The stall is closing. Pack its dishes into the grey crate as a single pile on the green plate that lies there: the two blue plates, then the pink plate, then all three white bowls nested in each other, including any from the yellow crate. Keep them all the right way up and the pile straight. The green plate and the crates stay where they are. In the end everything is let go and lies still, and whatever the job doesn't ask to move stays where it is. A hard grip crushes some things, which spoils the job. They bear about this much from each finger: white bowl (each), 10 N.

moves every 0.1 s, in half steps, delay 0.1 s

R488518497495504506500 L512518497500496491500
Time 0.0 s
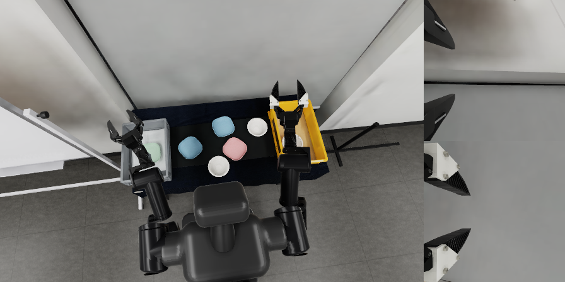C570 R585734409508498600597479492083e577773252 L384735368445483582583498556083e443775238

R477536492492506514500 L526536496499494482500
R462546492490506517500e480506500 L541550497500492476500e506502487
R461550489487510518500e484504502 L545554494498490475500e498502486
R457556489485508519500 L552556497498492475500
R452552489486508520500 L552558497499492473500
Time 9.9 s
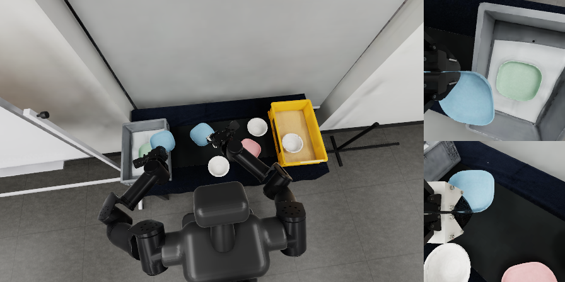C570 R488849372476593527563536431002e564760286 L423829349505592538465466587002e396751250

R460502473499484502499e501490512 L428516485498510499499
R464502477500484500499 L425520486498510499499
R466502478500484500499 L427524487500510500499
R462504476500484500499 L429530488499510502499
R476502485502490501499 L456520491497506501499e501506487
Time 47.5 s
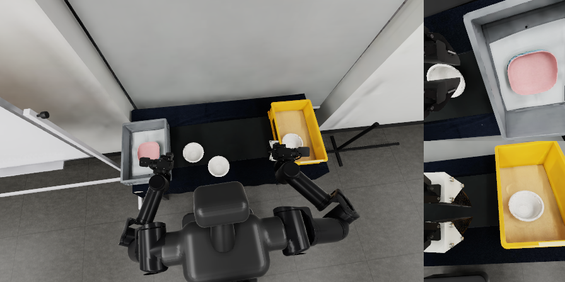C570 R581831353499592538499538408026e618746250 L434835340505592540511460591025e415769231

R575506503498512499500 L544512500503508499500
R577506504498512499500 L544516500503508499500
R576508501498514499500e501500483 L542518499502508501500
R575510503498514499500e498506484 L543518497502508501500
R572518500498514499500 L541518501503508499500
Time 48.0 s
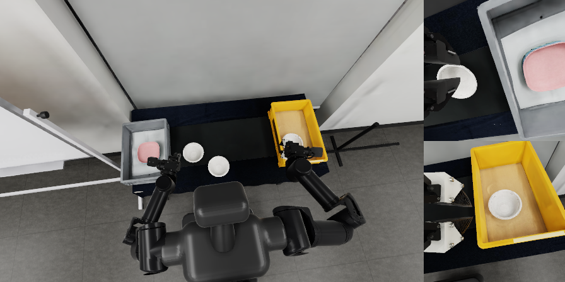C570 R599832355504593537489537408026e621743247 L445839341508591541517458589025e418770232

R572520502498514499500 L539522500501508498500
R542516499499510502500 L524514500
R533520500499508502500 L520512500500504500500e515506500
R534526498499508502500 L521512503502504501500e518506499
R538528498498510499500 L522514501503504499500
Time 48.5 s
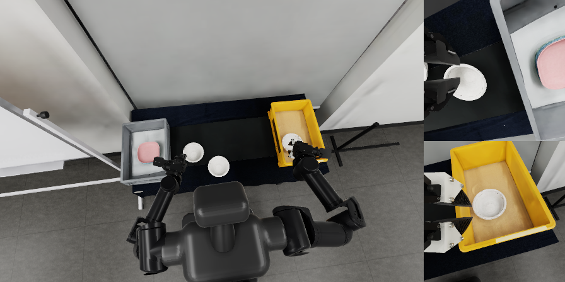C570 R612836355507593536481537409026e621743245 L452843341510590542522457588025e422771233

R522516501 L512510499
R511516500499504502500 L512510497
R511518500 L513510499500504500500
R512522499500504500500 L513510499
R509518500500504500500 L508506501
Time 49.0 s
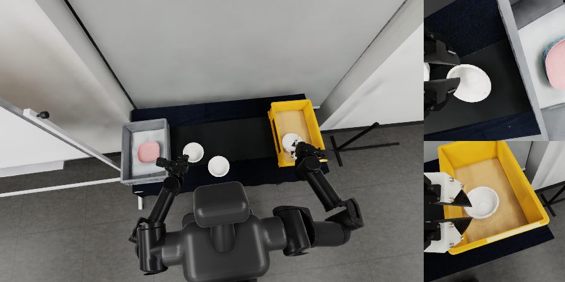C570 R618840355509593535477536410026e620745246 L455846340511590542524456587025e424772233

R507516499499504502500 L510504502
R508514501 L508504501502502501500
R506514501500504500500 L508504501
R504514500 L509504500
R501510498 L507504499
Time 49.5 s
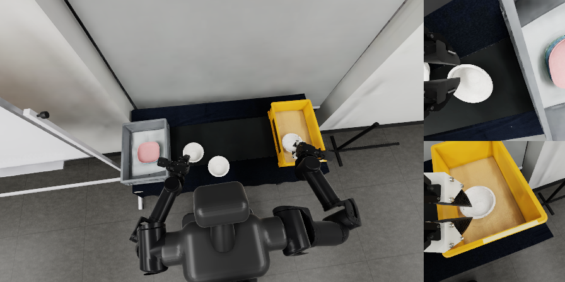C570 R620843356510593535474536411026e618746246 L456847341511590543525456586025e424772233

R500504500
hold
hold
R498504499
R499504497
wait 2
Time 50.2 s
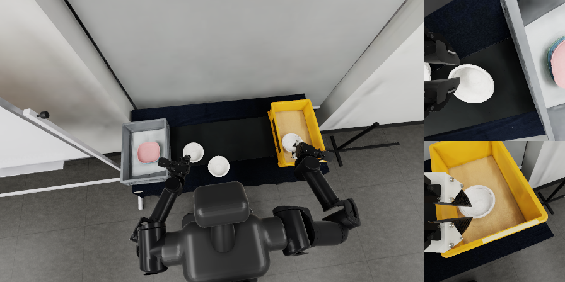C570 R620844356510593535474536411026e618747247 L457847340512590543525456586025e425772233

hold
R500526500 L498520504500502500500
R500550500 L499542506
R502568501 L501556507
R504570506 L506558511
R504558511 L505548513
R503546512 L505538513
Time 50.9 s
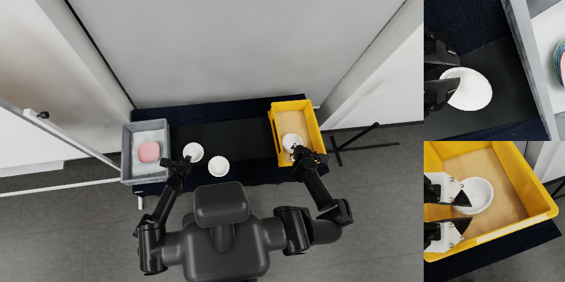C570 R621857357510593535474536411026e614751249 L457858343512590543525455586025e427773237

R504522511500502500482 L503520508498502499482
R503506503500502500482 L501506503498502499482
R501498503500500500486 L500500500500500500487
R502498501500500500495
hold
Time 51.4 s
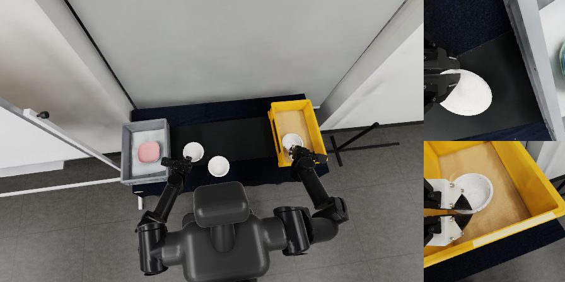C570 R621862358510593535473536411009e612753251 L458862345512590542526456586008e429773240

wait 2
R500480500 L501484498
R502460501 L500468500
R503434503 L498446504
R501418503e518482484 L498432505
R498408504e518482484 L499422506
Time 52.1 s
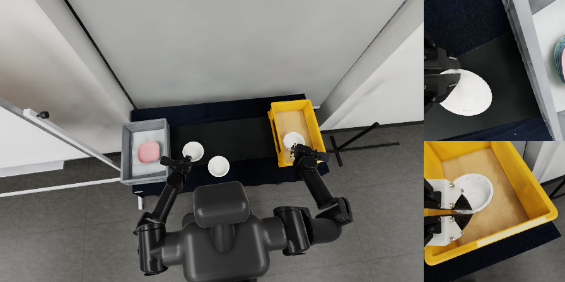C570 R621853357510593534473535410009e615750250 L458855344512590542526457586008e427773239

R500406504 L500420504
R503414503 L498428504
R503422503 L498436504
R499458502 L498464504
R499486502 L498486504
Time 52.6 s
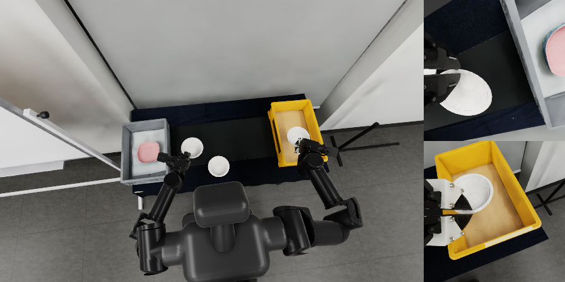C570 R621832358510593535473536411009e619745247 L458838344512590542526456586008e424772236

R498500499
hold
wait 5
R478488499500496500500 L491496500500498500500
R455478497500492500500 L482490501500496500500
R441474500500488500500 L473484501500494500500
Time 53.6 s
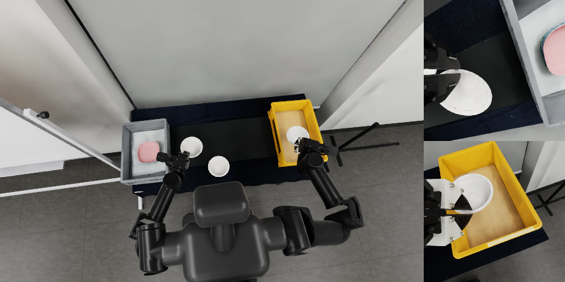C570 R618830358509593535474536410009e620744247 L457836345512590542525456586008e423772236

R435478497500486500500 L469482501
R432482500501486498500 L467484500501494498500
R430486499501486498500 L467484500502494501500
R428492500500486500500 L470486499500494500500
R429494501502488501500 L467486500500494500500
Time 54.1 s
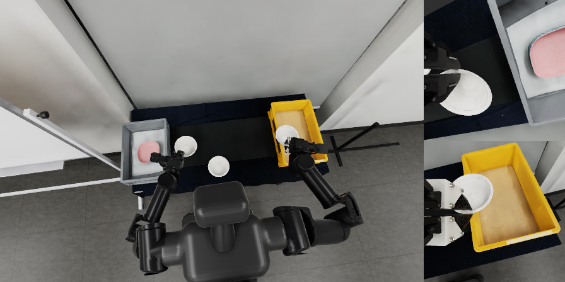C570 R602826357506593535485536408009e619745249 L449832344510590543521456587008e420771234

R428498500502488501500 L464488501502494501500
R425500497500486500500 L464488501502494501500
R427502498500486500500 L465490500500494500500
R426502499502486501500 L464488501500494500500
R426506499502488501500 L464490501500494500500
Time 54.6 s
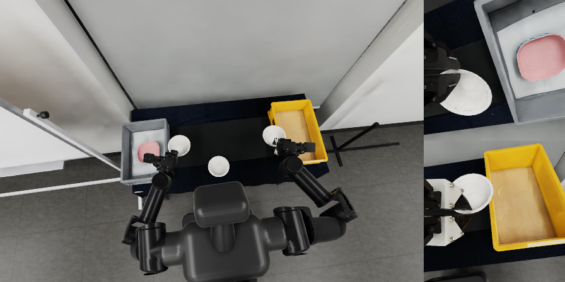C570 R584826356502593536495536407009e616748252 L440829345507590544516456588008e417769233

R427506498500488500500 L464492501500492500500
R424506499499486502500 L465492500500492500500
R425506501502486501500 L465492500
R428508500502488501500 L462494501502494501500
R425510497500488500500e479510528 L462496501502494501500
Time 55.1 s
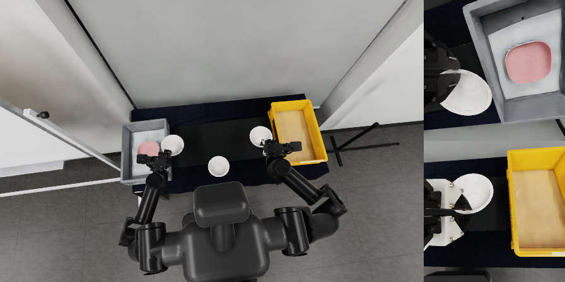C570 R566827356497593536506536407009e611752257 L431827345505590544511456589008e414768232

R427510498500488500500e480508530 L465498500500494500500
R428510500500486500500 L462496501500494500500
R430512499500486500500 L462498501500494500500
R430512499500488500500 L462500501499494502500
R428514498500488500500 L462504501499494502500
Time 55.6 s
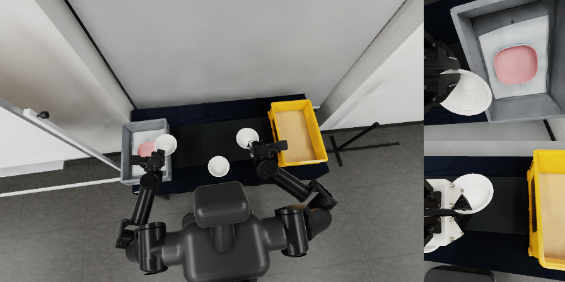C570 R548830355493593536516536408009e605756263 L422826345503589545506455589008e411767231

R428514498502486501500 L462504501500494500500
R428514498500486500500 L461504500502492501500
R430514499500488500500e469508530 L461506498500494500500
R429514501502488501500e469506530 L464510497500494500500
R430514499501488498500 L461508500500494500500e503502499
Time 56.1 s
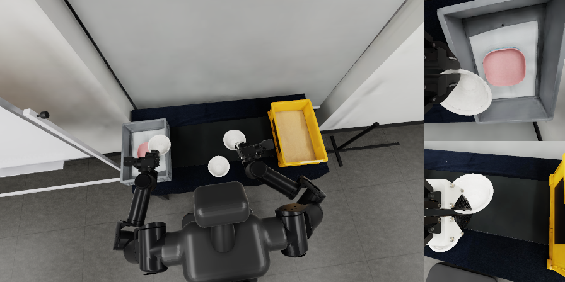C570 R530833354489593535526537411009e596760268 L413827345500589545501455589008e409766230

R429516497500488500500 L463512499500494500500
R428516500502486501500 L462512501500492500500
R432518500500486500500 L465516500499494502500
R430518499500488500500 L467516500499494502500
R429516501502488501500 L467516500500494500500
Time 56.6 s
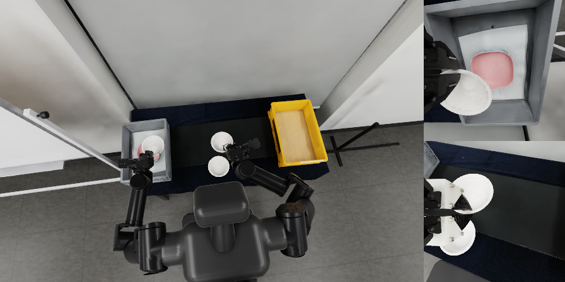C570 R513838353485593533536536414009e587763273 L404830344497589545497455589008e409766230

R428518498501488498500 L467518500500494500500
R431518497501488498500 L467522500500494500500
R430516499500486500500 L471522500500494500500
R432518500500486500500 L471524500500492500500
R432520500502488501500 L473526501500494500500
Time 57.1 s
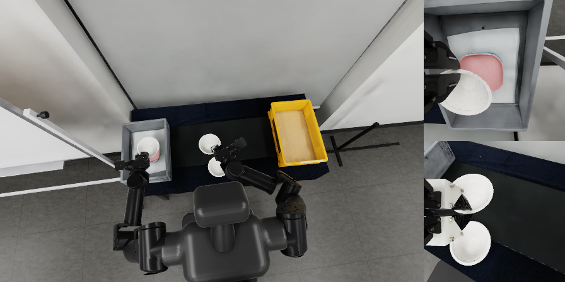C570 R495842353482593532545537419009e576765277 L396835344495589545492455589008e408765231

R457512498500494500500 L487516501
R467512496500494500500e479494517 L488514501500496500500
R462512502500492500500e478492519 L488514503
R459512499500492500500 L487516501
R473506501 L493510501500498500500
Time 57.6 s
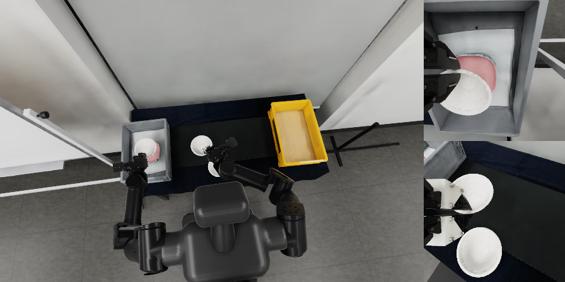C570 R484846352479593530551537422009e569764280 L392839344493589545489455588008e409765232

R480508500500496500500 L497504501
R480508500
R478506499500496500500
R480504500
R484504502500496500500e492492514
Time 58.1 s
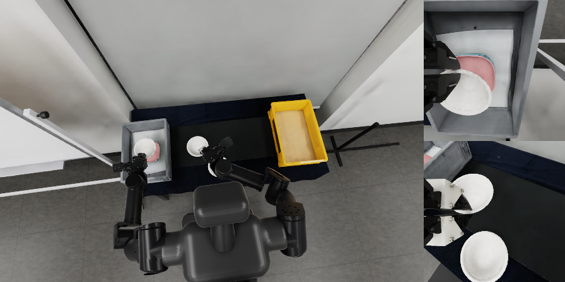C570 R478847352478593530553537424009e565764281 L391840344493589545488455588008e409765233

R482504501e493490515
R486504502
R488504501503498499500
R492502499
hold
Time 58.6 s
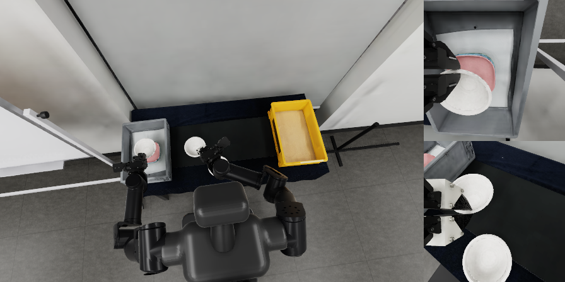C570 R475848352478593529555537425009e563763283 L391840344493589545488455588008e409765233

hold
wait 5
R499522502 L502520501
R499544502 L502540501
R502560495 L504556495
R502564490 L504558495500500500500
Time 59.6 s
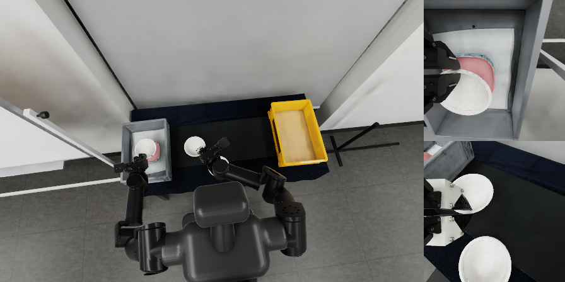C570 R474853354477592531555538426009e561764282 L391845345492589545488454588008e410766234

R501550492 L502546496
R503538493 L502536496
R502520496497500501518 L500516500500500500519
R501508494497500501518 L503506499500500500519
R500502496498500499514 L503500499500502500514
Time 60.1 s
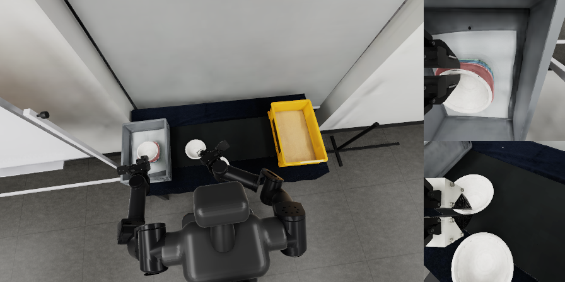C570 R475862353477593530555537426015e559765281 L391854345492589546487454588016e412767236

R501502498500500500507 L503502499500502500506
hold
hold
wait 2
R507472490 L501472487
R512444483 L504446476
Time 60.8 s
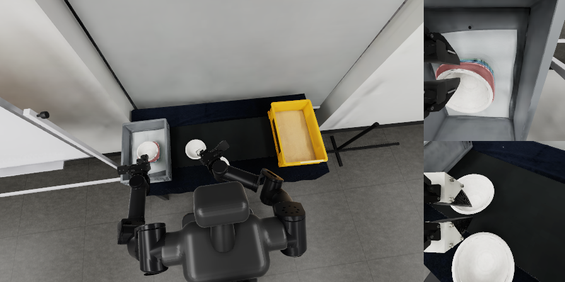C570 R475861352478593529555537425026e559765281 L392853344493589545488454588026e412767236

R504418491 L502418486
R500406496 L501406494
R496436505 L498436504e502502486
R496474509 L498476505e509506495
R503498503
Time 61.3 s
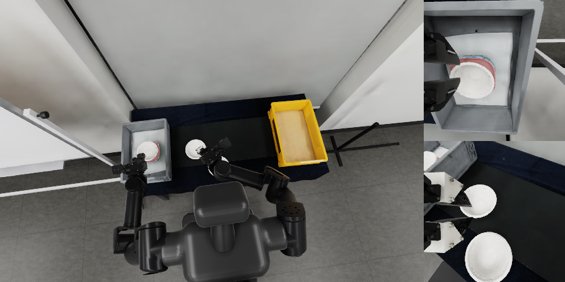C570 R476845350477593530555537426026e565763282 L392837341492589546489454588026e409766228

hold
hold
hold
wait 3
R524496504500504500500 L515496500500502500500
R548492506500508500500 L532490501500506500500
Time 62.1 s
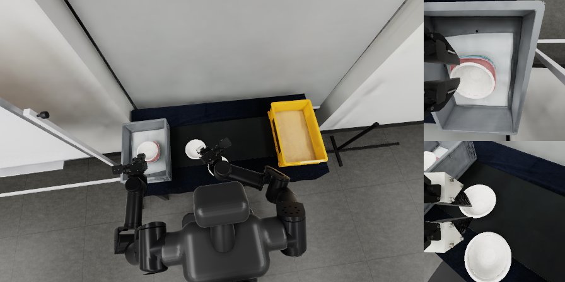C570 R477845350477593530555537425026e566763282 L392837341492589546488454588026e410766228

R565490507502510501500 L547486504500508500500
R566488505502510501500 L552486506500510500500
R567486506502510501500 L557486506500510500500
R567484508502510501500 L555488505500510500500
R567484508502510501500 L557492506500510500500
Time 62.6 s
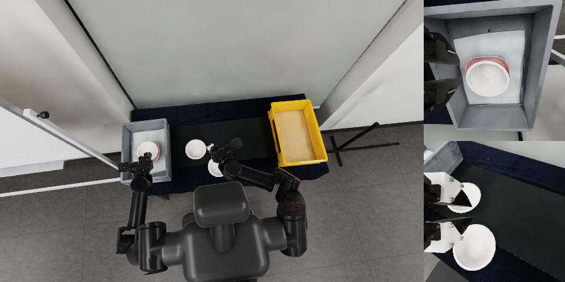C570 R493842353480592533548539421026e577762279 L403834342496589546494454589026e412767228

R567482508502510501500 L555494505498510499500
R567482506502510501500 L557496506498510499500
R567484506502510501500 L553494509502510501500
R566484505502510501500 L556496508502510501500
R565482507502510501500 L555498505500510500500e524512506
